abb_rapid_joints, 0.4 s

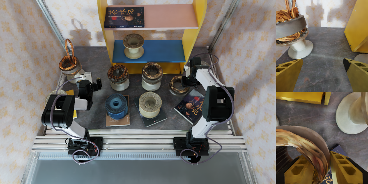R joints -3 97 67 -45 0 -7, 355 -318 80, 26 -1 -97, 8 -100 3, 31. L joints 0 90 22 46 -11 -4, 388 317 88, 91 15 -38, 16 -99 -1, 93. Camera -177 -13 949, 48 1 -87, 0 -100 -1
T_ROB_R: MoveAbsJ [-2.7,96.5,66.8,-45.1,0.0,-7.5], vmax, fine, tool0;
T_ROB_R: g_MoveTo 30.7;
T_ROB_L: MoveAbsJ [0.1,90.1,22.0,45.9,-11.3,-3.6], vmax, fine, tool0;
T_ROB_L: g_MoveTo 93.0;

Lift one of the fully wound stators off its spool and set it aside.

T_ROB_R: MoveAbsJ [-1.4,98.5,63.3,-40.9,-1.7,-8.6], vmax, fine, tool0;
T_ROB_R: g_MoveTo 0.0;
